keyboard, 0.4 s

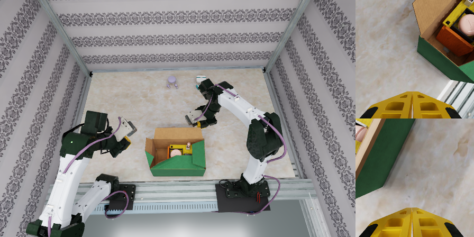R 91 821 424, -36 91 -19, -45 1 89, 0. L -213 726 304, 43 83 35, 63 -1 -78, 0. Camera 956, -1 87 49, 100 1 0

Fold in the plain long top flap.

R> d1 r34 s23
